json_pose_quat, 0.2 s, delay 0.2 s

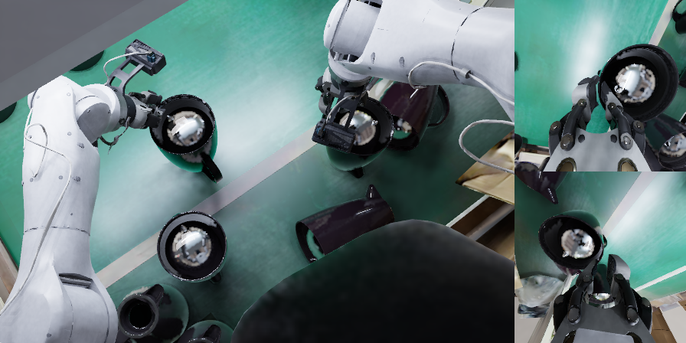R 454 -268 225, -1 0 -100, 74 67 0, 18. L 613 43 196, 18 -47 -86, -87 -49 8, 3. Camera 184 38 1045, 26 -13 -96, -45 -89 0
{"right": {"position": [0.454, -0.268, 0.225], "rotation": [0.005, -0.405, -0.914, 0.000], "gripper": 0.018}, "left": {"position": [0.613, 0.043, 0.196], "rotation": [0.165, 0.839, -0.477, 0.204], "gripper": 0.003}}

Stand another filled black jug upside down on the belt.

{"right": {"position": [0.454, -0.268, 0.226], "rotation": [0.003, -0.403, -0.915, 0.000], "gripper": 0.019}, "left": {"position": [0.617, 0.042, 0.199], "rotation": [0.167, 0.838, -0.476, 0.209], "gripper": 0.000}}
